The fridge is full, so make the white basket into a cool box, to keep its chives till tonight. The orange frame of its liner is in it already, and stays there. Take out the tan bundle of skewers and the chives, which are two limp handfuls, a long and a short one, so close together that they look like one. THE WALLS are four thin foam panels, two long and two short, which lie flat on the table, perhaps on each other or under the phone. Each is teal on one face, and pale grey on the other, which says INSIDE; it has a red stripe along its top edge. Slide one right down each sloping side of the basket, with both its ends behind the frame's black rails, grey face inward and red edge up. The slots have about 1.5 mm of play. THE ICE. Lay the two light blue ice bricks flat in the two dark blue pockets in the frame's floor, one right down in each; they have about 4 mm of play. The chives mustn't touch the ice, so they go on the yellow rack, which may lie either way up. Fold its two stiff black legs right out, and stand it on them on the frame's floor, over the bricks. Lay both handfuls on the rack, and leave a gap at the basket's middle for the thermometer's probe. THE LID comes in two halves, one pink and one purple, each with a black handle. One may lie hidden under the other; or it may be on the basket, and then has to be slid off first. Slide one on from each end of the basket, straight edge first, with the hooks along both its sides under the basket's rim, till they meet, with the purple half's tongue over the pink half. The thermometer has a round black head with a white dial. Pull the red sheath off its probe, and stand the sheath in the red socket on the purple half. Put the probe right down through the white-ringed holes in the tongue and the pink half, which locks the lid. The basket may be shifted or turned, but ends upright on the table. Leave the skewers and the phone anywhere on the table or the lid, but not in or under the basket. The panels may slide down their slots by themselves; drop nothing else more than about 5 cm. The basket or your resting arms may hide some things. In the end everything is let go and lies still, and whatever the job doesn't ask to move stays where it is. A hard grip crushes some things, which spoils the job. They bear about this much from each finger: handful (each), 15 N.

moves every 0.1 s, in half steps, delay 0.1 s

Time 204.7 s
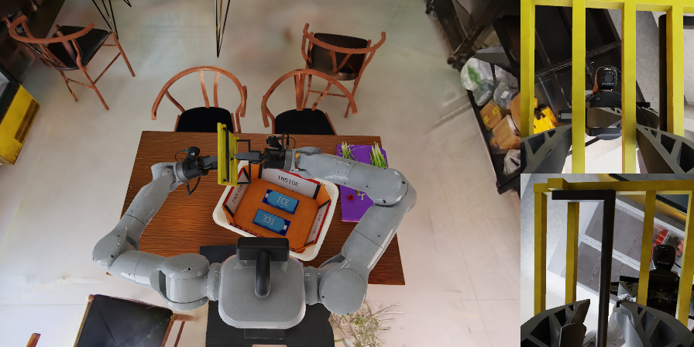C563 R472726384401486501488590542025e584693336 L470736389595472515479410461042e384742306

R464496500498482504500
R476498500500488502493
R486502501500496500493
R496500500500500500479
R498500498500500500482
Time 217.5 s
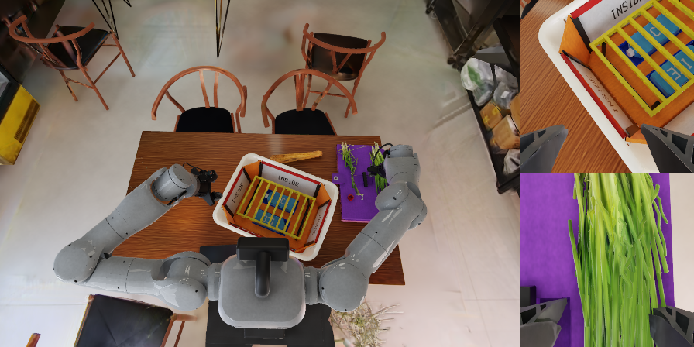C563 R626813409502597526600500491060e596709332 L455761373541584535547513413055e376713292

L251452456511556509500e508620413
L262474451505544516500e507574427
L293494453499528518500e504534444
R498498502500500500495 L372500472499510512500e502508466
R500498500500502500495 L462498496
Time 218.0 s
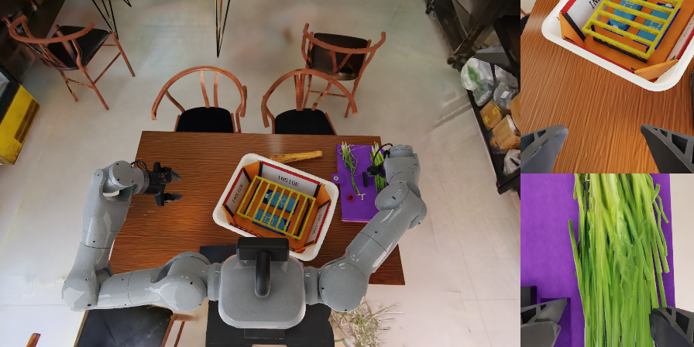C563 R626813409502597526600500491059e596709332 L422752368549583527517521404055e376729279

R500500500500502500494
R500500498500500500494
R500502498500500500494
R500500500500500500494e492498507
R502500500500500500494
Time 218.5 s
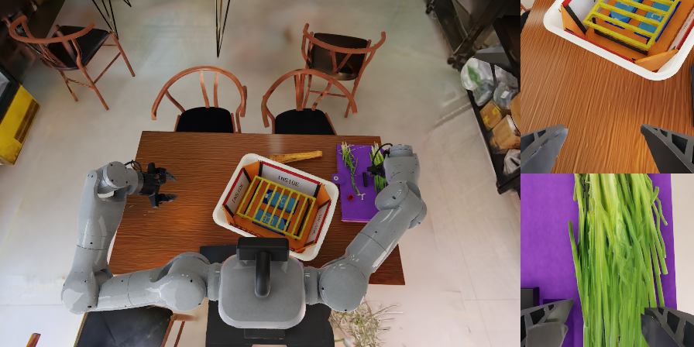C563 R625813409502596526600500490049e596709332 L420752368549583527517522404055e377728278

R502500498498500498494
R502500500500500500495
hold
hold
R500500500500500500507
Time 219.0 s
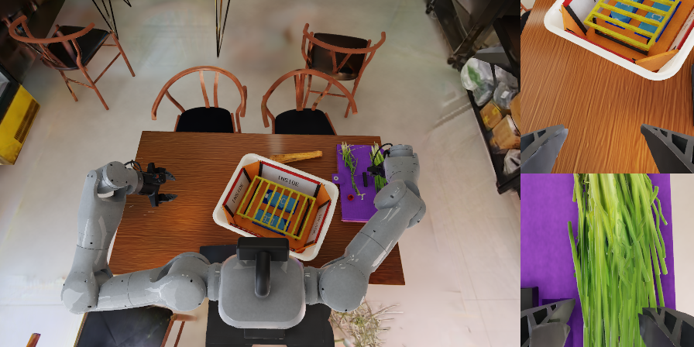C563 R626812409502597526600500490047e595708333 L420752368549583527517522404055e377728278

hold
hold
hold
R498484500
R498468500
R498428502
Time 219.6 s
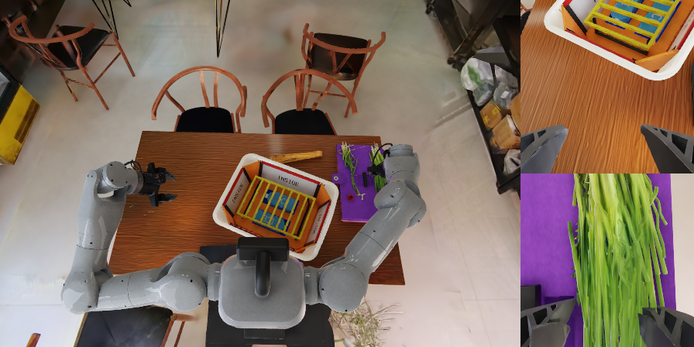C563 R625811409502597526600500491047e595706332 L420752368549583527517522404055e377728278

R498398500500498500500
R456394495502482500500
R413408486504468500500
R382430478502458502500
R376444474502456502500
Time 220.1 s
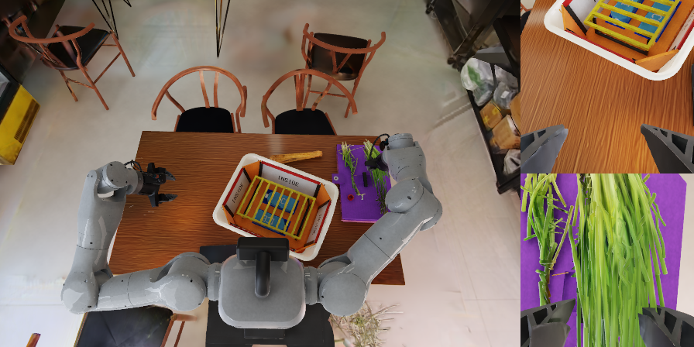C563 R613791406499597525600500507047e595689325 L420752368549583527517522404055e377728278

R370456470502454502500
R370460472502452502500
R370468470500452500500
R368472470500452500500
R366478471500452500500e492482493
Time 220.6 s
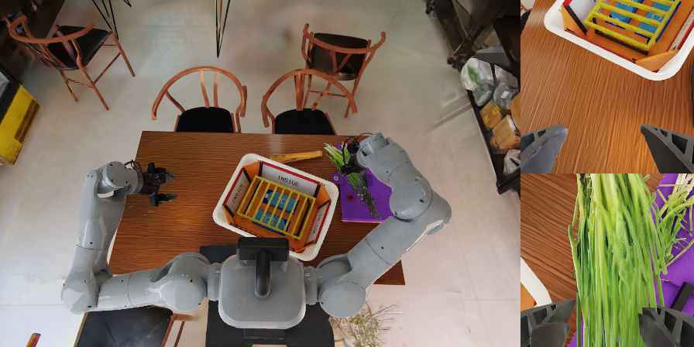C563 R581782398488597522588500547047e592676319 L420752368549583527517522404055e377728278

R366482471502452500500e492490499
R362486471502452504500
R364490469500450502500
R368498468500450500500
R367504464500450500500
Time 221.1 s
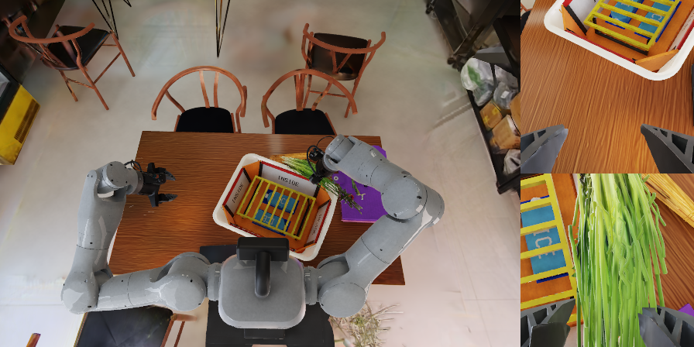C563 R547778390479596516560500580047e586672321 L420752368549583527517522404055e377728278

R367514464500452500500e458508539
R367520464500452500500e455516547
R388548469498460500500
R410570474498466500500
R455588485500482500500
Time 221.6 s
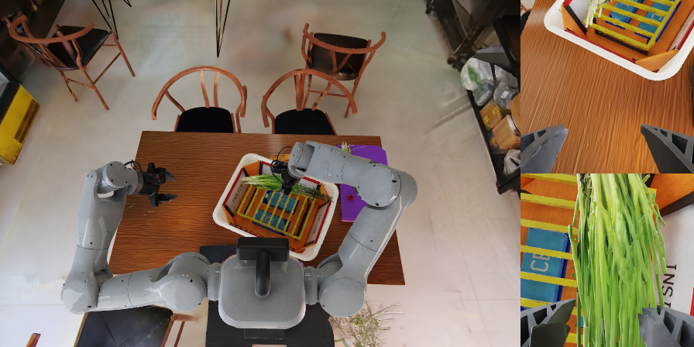C563 R516785382474596506524500597047e574675331 L420752368549583527517522404055e377728278

R484594493
R500572496
R502546494
R500520500500500498518e507520510
R500508500500500498518e508512503
